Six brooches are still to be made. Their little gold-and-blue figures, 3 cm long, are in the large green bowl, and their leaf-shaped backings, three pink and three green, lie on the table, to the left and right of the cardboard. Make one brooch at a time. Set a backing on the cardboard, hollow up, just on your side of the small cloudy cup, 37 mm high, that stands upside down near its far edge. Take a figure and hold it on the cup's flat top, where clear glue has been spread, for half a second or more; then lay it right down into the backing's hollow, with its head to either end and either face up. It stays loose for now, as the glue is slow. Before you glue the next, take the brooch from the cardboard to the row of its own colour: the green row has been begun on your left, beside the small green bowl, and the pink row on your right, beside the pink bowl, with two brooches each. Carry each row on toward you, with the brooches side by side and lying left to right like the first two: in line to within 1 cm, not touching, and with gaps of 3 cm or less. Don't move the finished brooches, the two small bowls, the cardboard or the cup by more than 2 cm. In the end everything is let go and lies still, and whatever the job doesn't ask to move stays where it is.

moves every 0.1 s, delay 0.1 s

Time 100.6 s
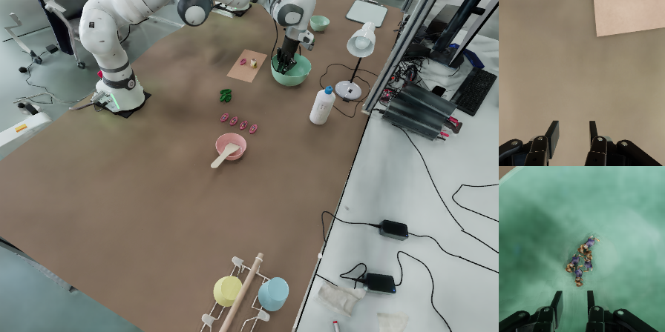C555 R552706544484598491549500413031e453610511 L561687622500600500410500544037e512550704

R504500501 L499499497
R503496501 L499500497
R501495500 L499501497
R499497499 L500501497
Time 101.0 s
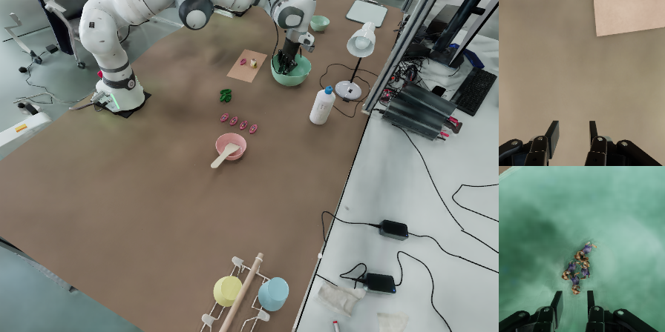C555 R554708544485599491548499412031e453613511 L561686622500600500410500544037e511549704

R497499499 L501501498
R496500498 L501501498
R496500499 L501501498
R496500499 L500502499
R496500499 L500502499
R496500499 L500502499
R496500499 L500502499
R497499499 L500502499
